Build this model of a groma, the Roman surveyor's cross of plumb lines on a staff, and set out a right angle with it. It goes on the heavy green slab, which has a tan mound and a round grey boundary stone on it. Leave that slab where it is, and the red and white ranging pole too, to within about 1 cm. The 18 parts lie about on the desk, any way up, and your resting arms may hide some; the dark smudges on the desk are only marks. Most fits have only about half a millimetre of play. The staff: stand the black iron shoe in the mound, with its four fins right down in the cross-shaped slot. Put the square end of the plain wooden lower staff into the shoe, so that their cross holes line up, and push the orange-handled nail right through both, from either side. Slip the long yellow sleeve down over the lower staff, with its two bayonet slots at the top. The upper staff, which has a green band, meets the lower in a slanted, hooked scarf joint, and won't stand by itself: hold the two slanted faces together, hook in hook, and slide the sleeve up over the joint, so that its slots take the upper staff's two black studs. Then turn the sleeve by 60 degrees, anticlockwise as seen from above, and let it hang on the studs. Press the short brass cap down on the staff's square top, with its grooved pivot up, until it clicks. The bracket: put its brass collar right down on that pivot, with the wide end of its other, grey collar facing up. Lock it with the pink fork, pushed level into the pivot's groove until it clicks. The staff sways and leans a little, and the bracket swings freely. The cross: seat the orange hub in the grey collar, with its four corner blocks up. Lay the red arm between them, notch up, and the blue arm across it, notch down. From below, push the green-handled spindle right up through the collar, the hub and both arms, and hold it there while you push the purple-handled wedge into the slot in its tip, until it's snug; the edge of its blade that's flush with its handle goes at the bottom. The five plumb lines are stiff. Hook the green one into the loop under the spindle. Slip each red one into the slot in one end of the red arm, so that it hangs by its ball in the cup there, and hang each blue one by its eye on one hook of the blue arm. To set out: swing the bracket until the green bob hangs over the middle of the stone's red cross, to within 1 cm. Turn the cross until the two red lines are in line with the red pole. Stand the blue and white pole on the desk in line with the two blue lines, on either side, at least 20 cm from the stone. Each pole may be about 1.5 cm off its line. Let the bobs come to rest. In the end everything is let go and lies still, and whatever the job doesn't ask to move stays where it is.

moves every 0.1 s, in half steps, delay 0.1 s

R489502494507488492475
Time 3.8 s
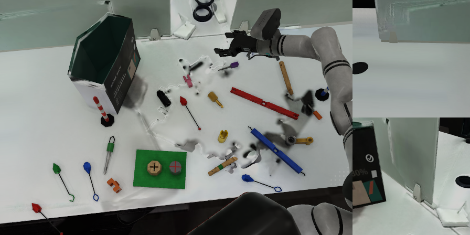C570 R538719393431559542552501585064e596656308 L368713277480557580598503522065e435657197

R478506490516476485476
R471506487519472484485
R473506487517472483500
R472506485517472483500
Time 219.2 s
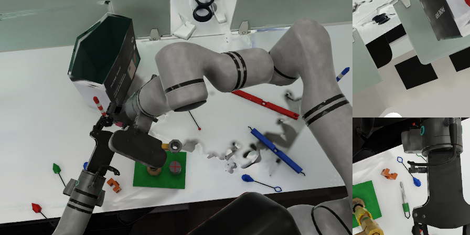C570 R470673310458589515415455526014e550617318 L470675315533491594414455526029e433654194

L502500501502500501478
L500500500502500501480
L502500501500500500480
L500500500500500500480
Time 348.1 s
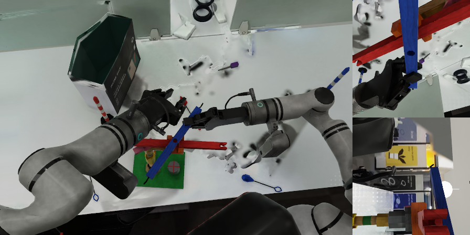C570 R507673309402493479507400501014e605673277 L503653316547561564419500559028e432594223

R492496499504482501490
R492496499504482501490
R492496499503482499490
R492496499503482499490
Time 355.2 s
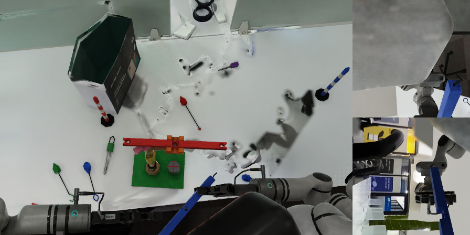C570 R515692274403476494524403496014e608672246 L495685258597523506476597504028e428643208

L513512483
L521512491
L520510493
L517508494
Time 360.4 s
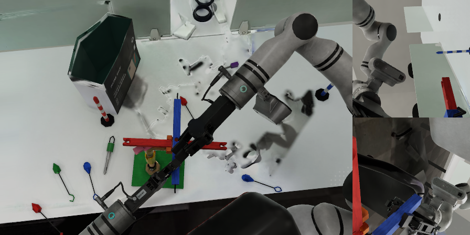C570 R502654286434534433523424439028e598644315 L505673287571504570493600501013e441660177

R449490521530480490500
R453494516524482492500
R463498514519486494500e423462511
R469500508515488495500
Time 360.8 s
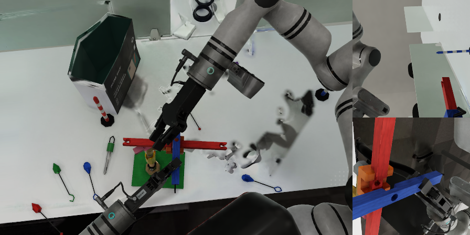C570 R492652291445551433527435429028e580631323 L505673287571504570493600501013e441660177

R475502503511490498500
R480504503510494497500
R486504503508494497500
R487502501507494498500
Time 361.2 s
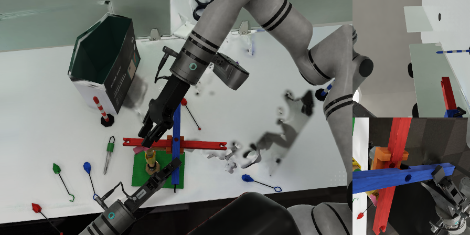C570 R487652293450557435530441425028e570626323 L505673287571504570493600501013e441660177

R487504501505496498500
R488504504505496498500
R488504504506496496500
R494502500
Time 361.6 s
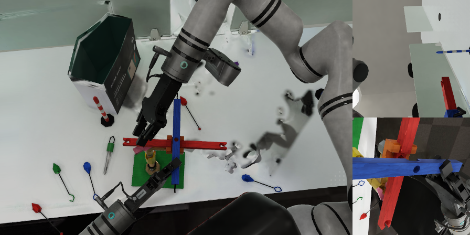C570 R484653293453561436532444424028e565624323 L505673287571504570493600501013e441660177

hold
hold
hold
L498506499
L499512497
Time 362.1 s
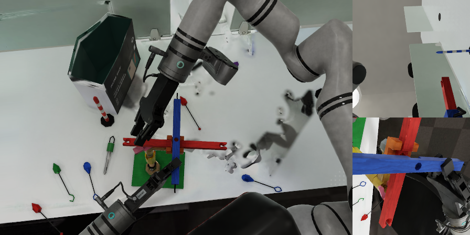C570 R483653293454562436532444423028e563622323 L504673287571504570493600501013e441661177

L498508499
L500508500
L500510500
L500510500
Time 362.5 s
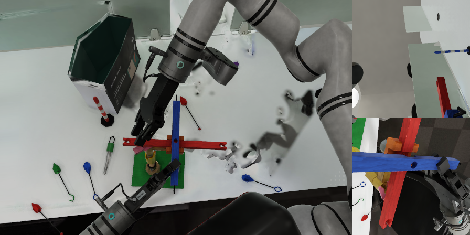C570 R483653293454562436532444423028e563622323 L504675287571504570493600501013e442661177

L501508498
L501506498
L500504500
L500504500
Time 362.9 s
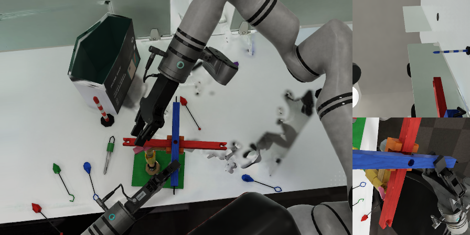C570 R483653293454562436532444423028e563622323 L504677287571504570493600501013e443662177

L500504500
hold
hold
hold
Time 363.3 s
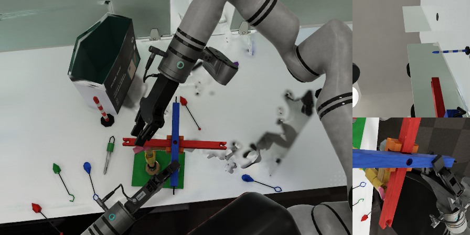C570 R483653293454562436532444423028e563622323 L504677287571504570493600501013e443663177

hold
L500506500
L500512500
L500514500
L502508501
hold
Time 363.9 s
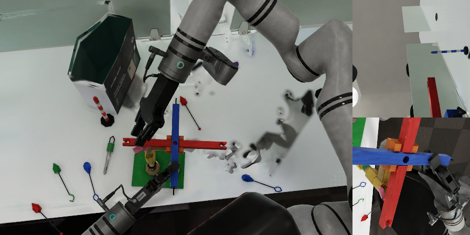C570 R483653293454562436532444423028e563622323 L504680287571504570493600501013e444663177

hold
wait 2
L500500500500498500516
L500500500500498500516
L500500500500500500513
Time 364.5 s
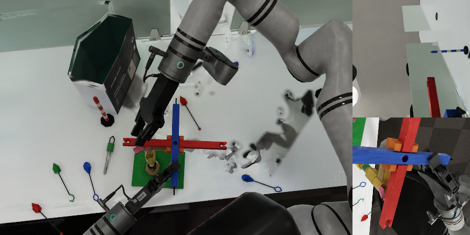C570 R483653293454562436532444423028e563622323 L504680287571504571493600501020e444664177

hold
hold
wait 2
L484498485
L470498472
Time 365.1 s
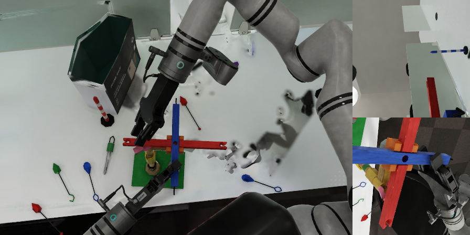C570 R483653293454562436532444423028e563622323 L504680286571504570493600501028e444663177

L462502466
L463502467
R514512525504510500512 L477502481
R531524548510520497512 L489502494
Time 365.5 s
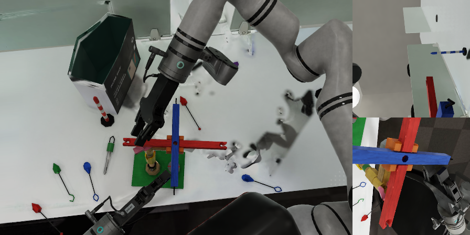C570 R484654294454562437531444423031e565623323 L498679280571504570493600501028e444661172

R533524560510524497508
R532522557509526499500
R535526560510526497500
R536528558510524497500
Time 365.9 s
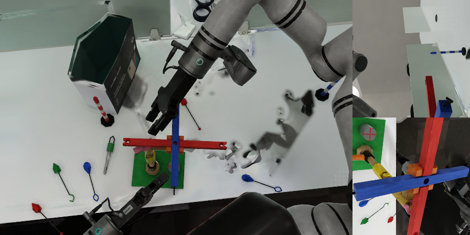C570 R491659304446567449516449416040e577625324 L497679280571504570493600501028e444661172

R534526558510524497500e554520493
R536528558510526497500e553522490
R535532554510524497500
R534532556510524497500
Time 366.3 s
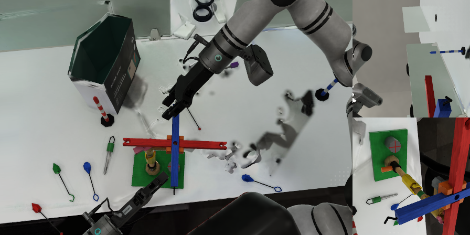C570 R497665314441571462502454411041e587628323 L497679280571504570493600501028e444661171

R536532558510526497500
R536532558510526497500
R536532557510524497500
R536534557510524497500
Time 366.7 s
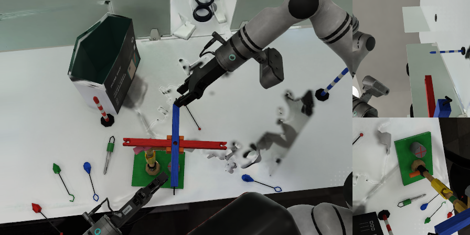C570 R505673326438575479483461410041e599631320 L497679280571504571493600501028e444661171

R536536557510524497500
R521520534505514498500
R521520534505514498500
R529528547509520499500
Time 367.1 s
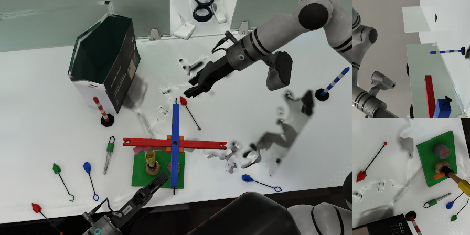C570 R511679335437577491471466411041e605633316 L497679280571504571493600501028e444661171

R539538555510524497500
R523522535505516498500
R521522534505514498500e511518487
R528532545508520497500e515524482
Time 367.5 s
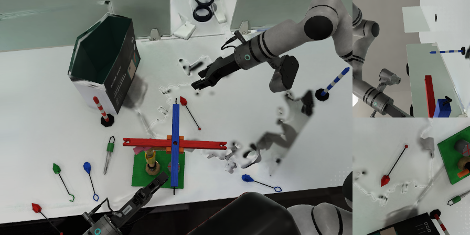C570 R516684342438579502459470414041e610635313 L497679280571504571493600501028e444661171

R534542551510524497500
R520524531506514500500
R524526528504514500500
R527534542507518498500
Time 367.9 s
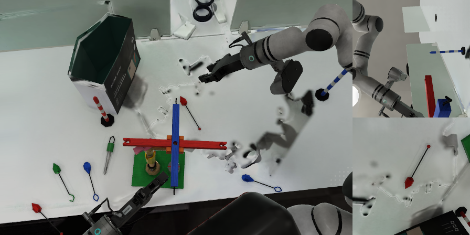C570 R522691352441579516447476419041e613639310 L497679280571504571493600501028e444661171

R535544550508522495500
R520526531505514498500
R521526529505512498500
R529536543507518498500
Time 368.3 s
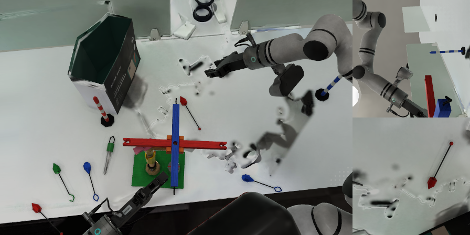C570 R528698360445580526437482425041e614643307 L497679280571504571493600501028e444661171

R535546548508522497500
R521528529504514500500
R519528529504512500500
R529538543507520498500
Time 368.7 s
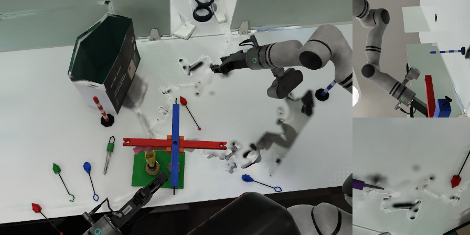C570 R533705367450579536428486432041e615646304 L497679280571504571493600501028e444661171

R534548545508522497500
R520528527505512498500
R520528527505512498500
R527538540507518498500
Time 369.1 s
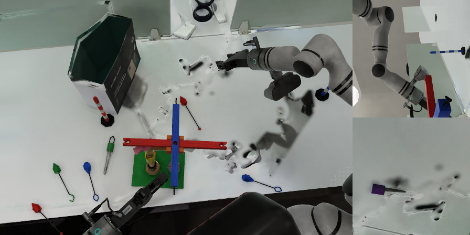C570 R538712375457578546420490441041e613651302 L497679280571504571493600501028e444661171

R533550543508520497500
R518532526505512498500
R518532526504512500500e490510498
R526540540507518498500e484514498
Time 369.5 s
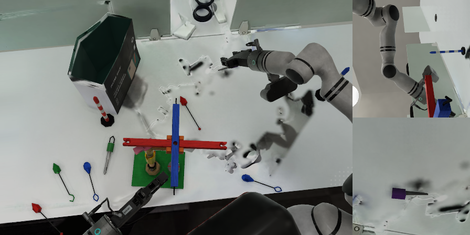C570 R544720382464576554413494450041e610656300 L497679280571504571493600501028e444661171

R529544541508518497500
R513526527505510498500
R512522519503508499500
R512522524504510500500
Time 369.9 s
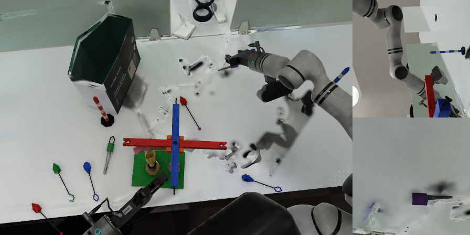C570 R548727388471575560409498459041e607659300 L497679280571504571493600501028e444661171

R513522522504510500500
R508516518504508500500
R507512515503506499500
R504510512502504501500
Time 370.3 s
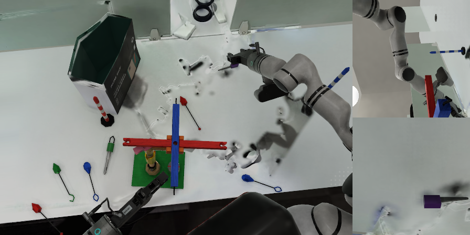C570 R551731392476574563406500465041e603662299 L497679280571504571493600501028e444661171

R504506512502504501500
R507508511502504501500
R507508511502504501500
R507508511502506501500
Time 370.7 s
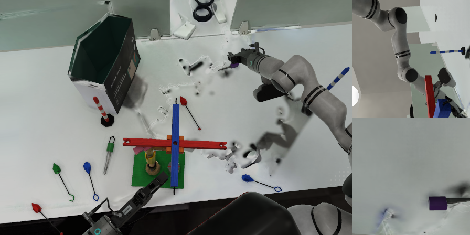C570 R553734394478573565405500468041e601663299 L497679280571504571493600501028e444661171

R503502510
R499500504
hold
hold
